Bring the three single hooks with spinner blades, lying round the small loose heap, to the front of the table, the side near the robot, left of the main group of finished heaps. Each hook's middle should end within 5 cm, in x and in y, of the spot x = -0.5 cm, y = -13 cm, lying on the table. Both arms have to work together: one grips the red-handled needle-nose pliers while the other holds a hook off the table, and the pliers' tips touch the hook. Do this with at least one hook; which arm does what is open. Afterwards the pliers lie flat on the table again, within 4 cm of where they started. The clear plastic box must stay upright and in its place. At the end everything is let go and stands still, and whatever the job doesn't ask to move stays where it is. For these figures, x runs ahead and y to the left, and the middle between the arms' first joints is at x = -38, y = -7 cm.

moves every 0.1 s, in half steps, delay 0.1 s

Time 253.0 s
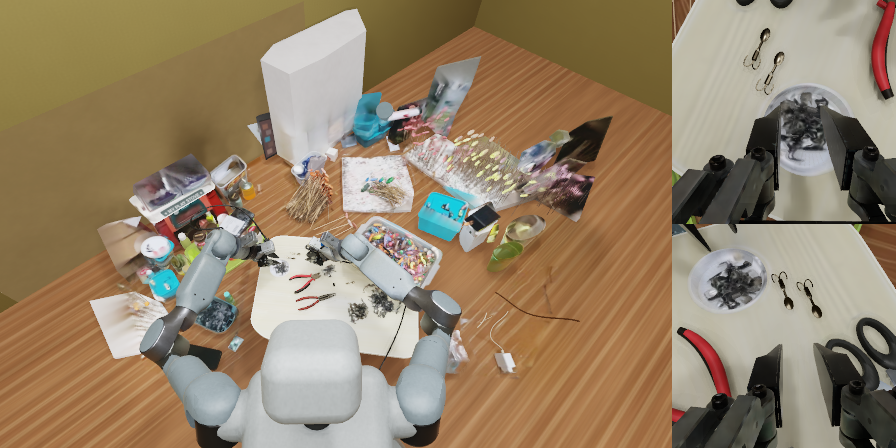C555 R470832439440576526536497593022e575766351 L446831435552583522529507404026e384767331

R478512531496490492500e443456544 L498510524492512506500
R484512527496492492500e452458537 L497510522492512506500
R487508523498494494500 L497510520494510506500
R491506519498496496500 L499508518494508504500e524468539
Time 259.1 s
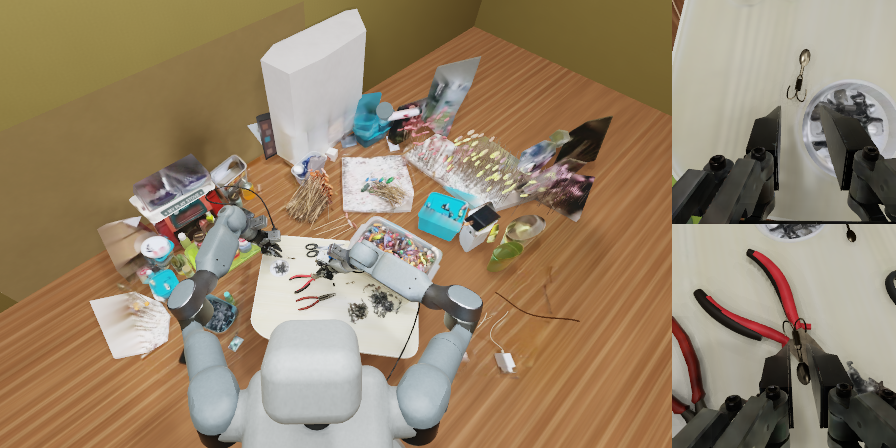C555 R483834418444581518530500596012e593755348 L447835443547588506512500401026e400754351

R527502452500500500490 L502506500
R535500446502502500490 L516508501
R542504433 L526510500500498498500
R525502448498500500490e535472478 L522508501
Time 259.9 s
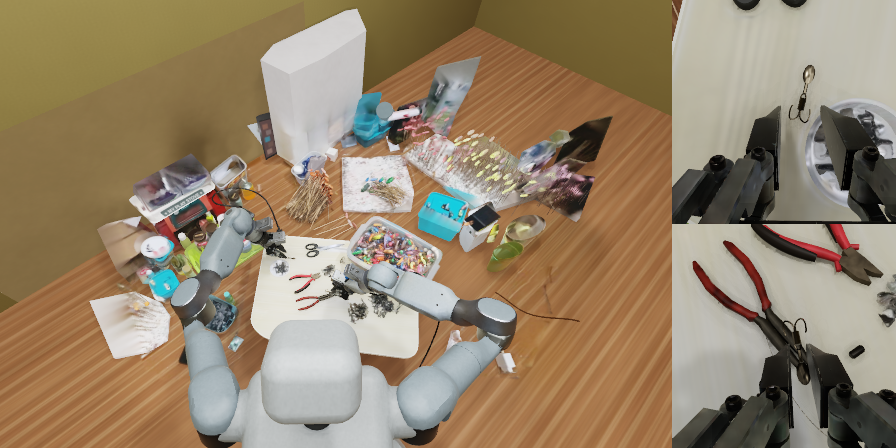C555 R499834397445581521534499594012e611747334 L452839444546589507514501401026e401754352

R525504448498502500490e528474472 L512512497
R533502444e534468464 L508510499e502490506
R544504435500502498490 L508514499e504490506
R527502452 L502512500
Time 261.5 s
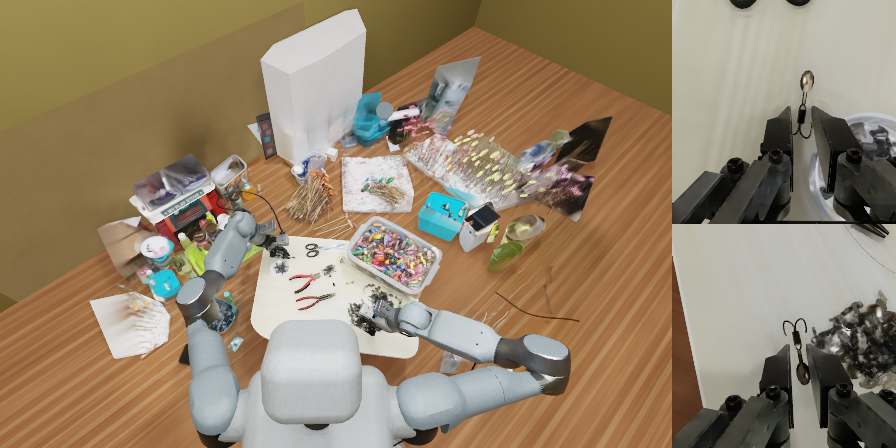C555 R519833369446581524540500592012e628734306 L453843445547588508514501401014e404755353

R500504496 L500506496498500500488
R500502496 L500490496
L500478496
L500478498
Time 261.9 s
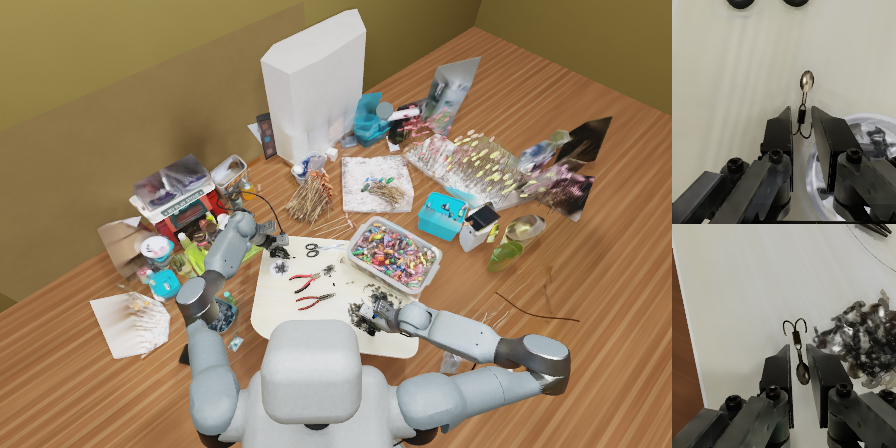C555 R519834368446581523540500592012e628734306 L453842444546588507515500401014e403754353

L502476502
L504476500
L502474502
L502478502
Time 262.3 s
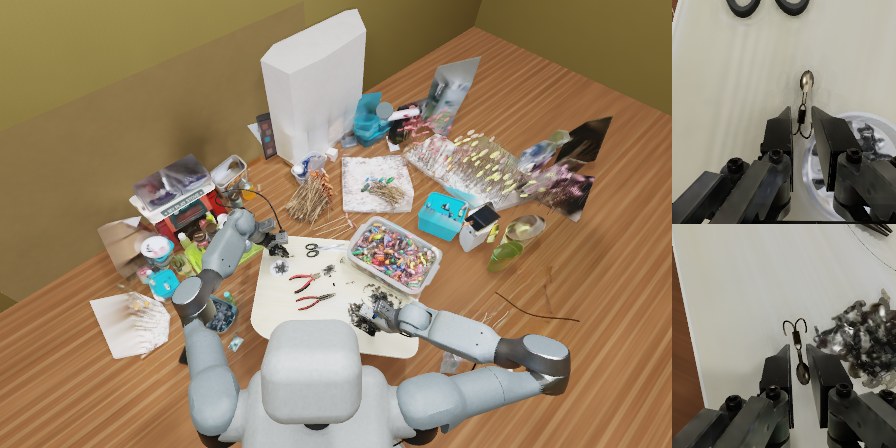C555 R519834368446581523540500592012e628734306 L453838444546588507514500401014e401752352

Re499490508 L502480502
Re499490508 L504480500e490478503
L504478500e488476503
L498488502
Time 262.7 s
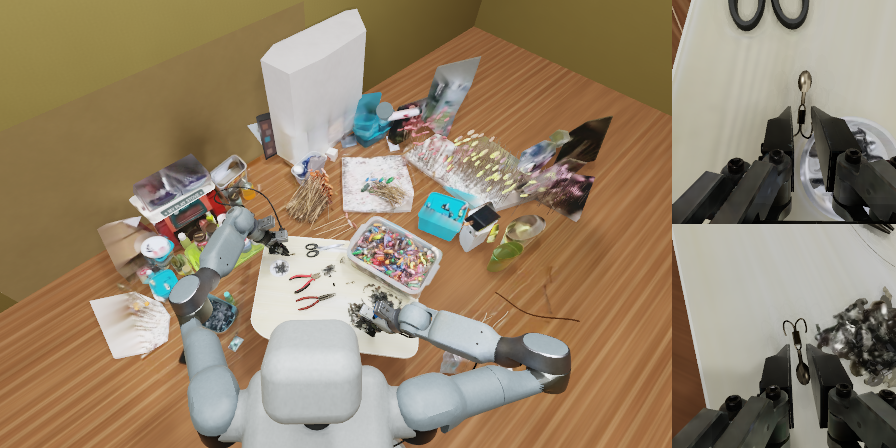C555 R519834368446581523539500592012e628733307 L453835444547588507514500401013e400751352

L500494502
hold
hold
hold
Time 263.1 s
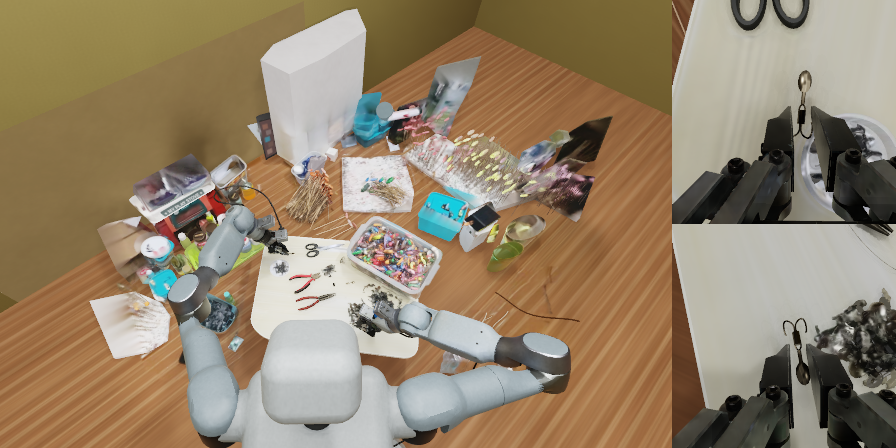C555 R519834368446581523539500592012e628733307 L453835444546588507514500401013e399749353

hold
hold
hold
hold
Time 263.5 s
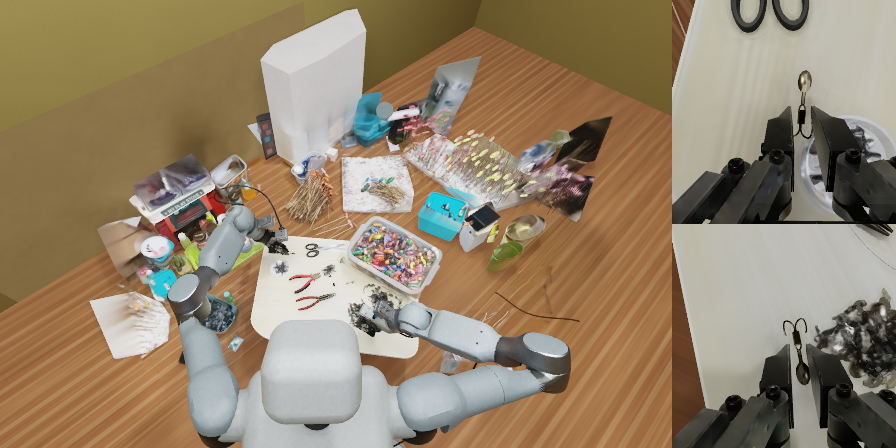C555 R519834368446581523539500592012e628733307 L453834444547588507514500401013e399749352

L516500475
L533500450
L539500445
L547498445
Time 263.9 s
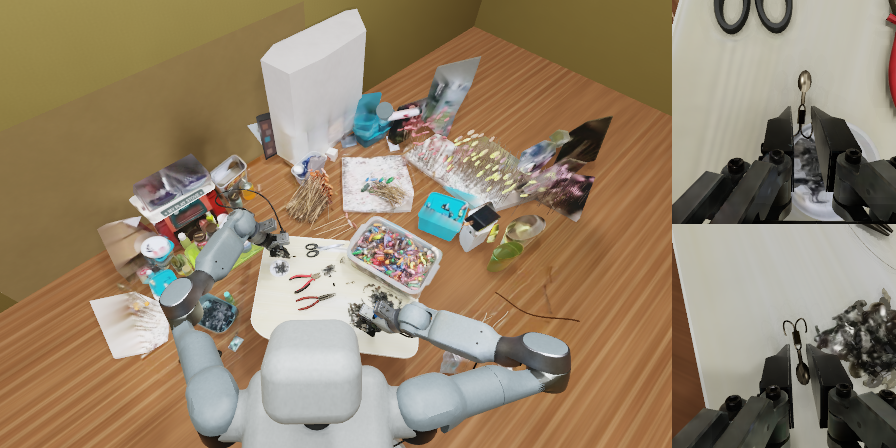C555 R519834368446581523539500592012e628733307 L457835437546589507515500401013e393750348

L546498441
L548500433
L537498452
L535498454
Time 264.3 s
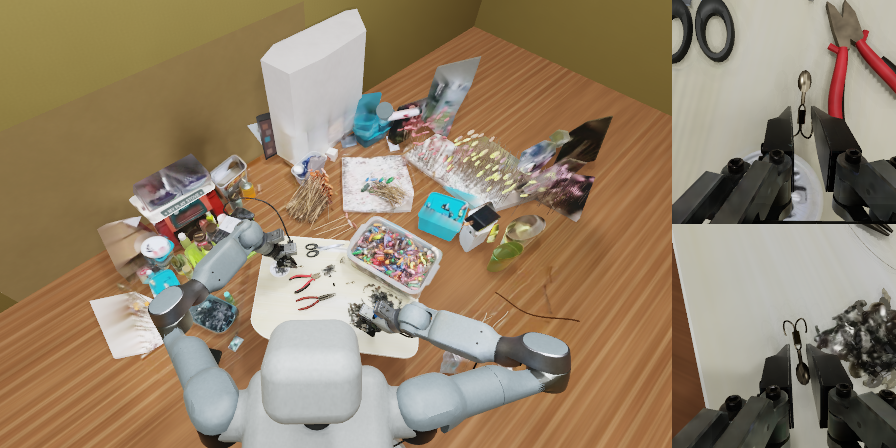C555 R519834368446581523539500592012e628733307 L463835428546588507515500401013e387751344

L537498448
L546500433500500500490
L537498454
L537498454
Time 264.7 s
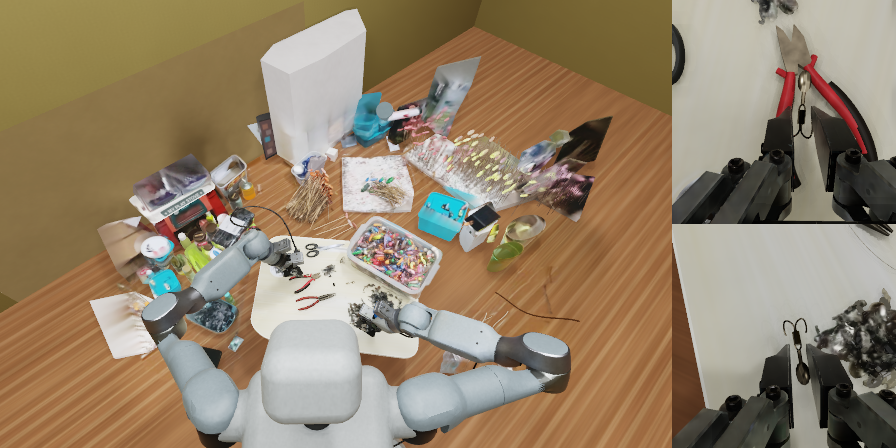C555 R519834368446581523539500592012e628733307 L470835418546589508516501401013e383753340

L537498448
L546498433
L533498452
L533498454
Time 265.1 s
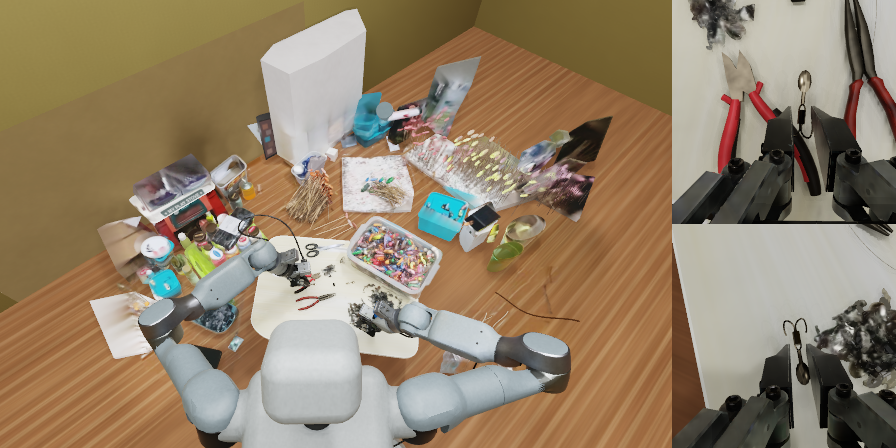C555 R519834368446581523539500592012e628733307 L477835408546589508516501401013e381755337

L535498448e489496491
L546498433e488474501
L529500454
L525502454500500500490
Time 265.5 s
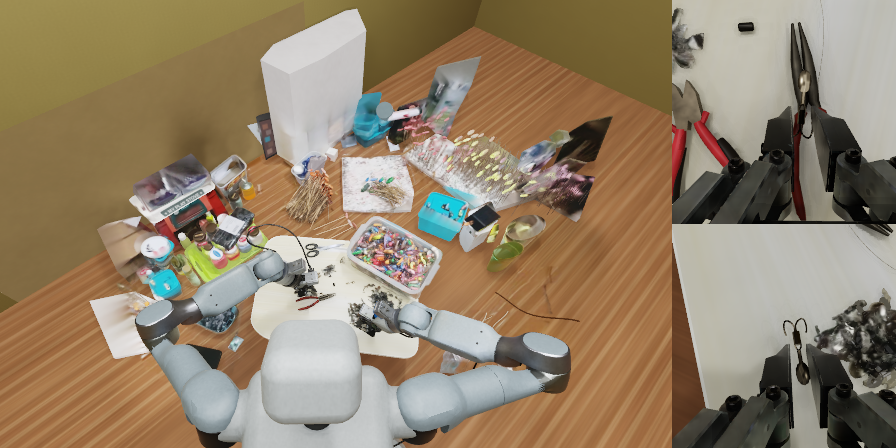C555 R519834368446581523539500592012e628733307 L484834398546588508516500401013e380753336

L535500446
L538502431e502438528
L525502452e505452524
L525508456
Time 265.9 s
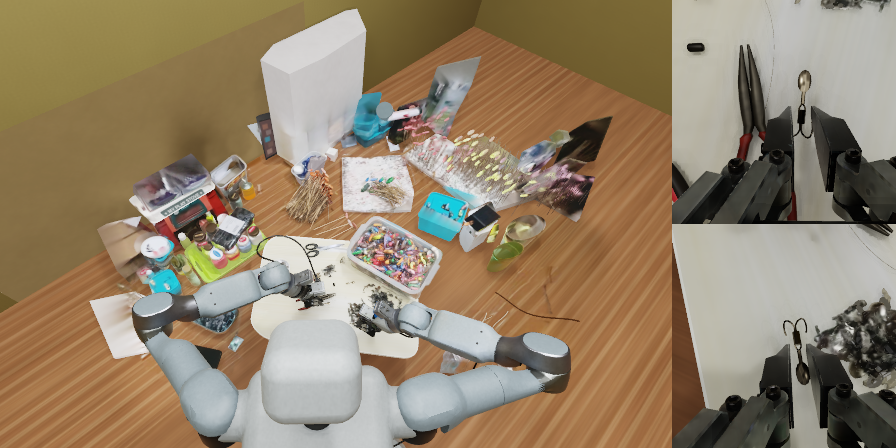C555 R519834368446581523539500592012e628733307 L491835387547588508517500402013e379744339

L529512456
L535514448e513492515
L527512458e513484517
L518506471
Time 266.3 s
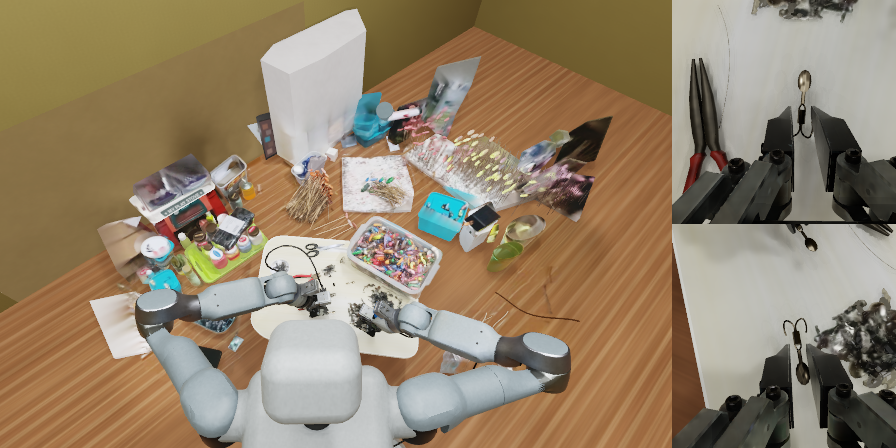C555 R519834368446581523539500592012e628733307 L495837381547588509518500402013e380742341

L513512481
L509516487e513484517
L507518490e515476521
L502516498
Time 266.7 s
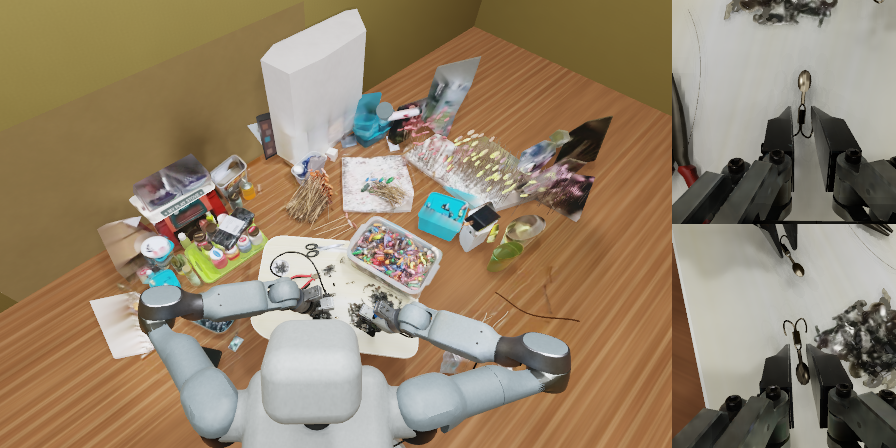C555 R519834368446581523539500592012e628733307 L498839377547588508517500401013e382740344

L502516496
L504516496e515480517
L504516494e519472521
L500508500
